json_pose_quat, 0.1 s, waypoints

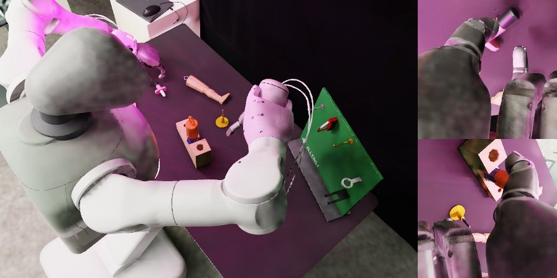R 431 -152 236, -50 3 -86, -86 -12 50, 94, tips -62 -44 199, -62 -157 197, -26 -78 97, -6 -81 91, 13 -87 80. L 425 350 46, -1 -8 -100, 99 -17 0, 29, tips -49 79 193, -51 119 194, -28 80 95, -8 83 91, 11 89 81. Camera -20 -527 1156, 33 39 -86, 77 -64 0
{"right": {"position": [0.431, -0.152, 0.236], "rotation": [0.162, 0.720, -0.643, -0.205], "gripper": 0.094, "thumb": [-0.062, -0.044, 0.199], "index": [-0.062, -0.157, 0.197], "middle": [-0.026, -0.078, 0.097], "ring": [-0.006, -0.081, 0.091], "little": [0.013, -0.087, 0.080]}, "left": {"position": [0.425, 0.350, 0.046], "rotation": [0.026, 0.764, 0.645, -0.028], "gripper": 0.029, "thumb": [-0.049, 0.079, 0.193], "index": [-0.051, 0.119, 0.194], "middle": [-0.028, 0.080, 0.095], "ring": [-0.008, 0.083, 0.091], "little": [0.011, 0.089, 0.081]}}

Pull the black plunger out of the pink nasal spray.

{"right": {"position": [0.432, -0.152, 0.236], "rotation": [0.163, 0.719, -0.643, -0.206]}, "left": {"position": [0.425, 0.350, 0.040], "rotation": [0.021, 0.764, 0.644, -0.031]}}
